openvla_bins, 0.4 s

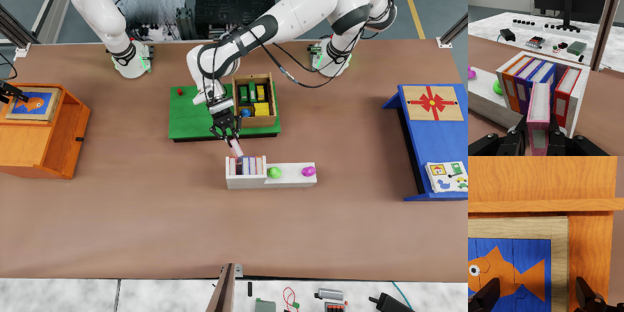R -886 -225 965, 15 31 94, -99 1 15, 89. L -2 -51 904, 38 90 23, -90 41 -14, 25. Camera 1049, -1 -32 -95

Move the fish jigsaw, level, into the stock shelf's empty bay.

128 128 128 128 128 128 255 132 128 128 128 137 155 0
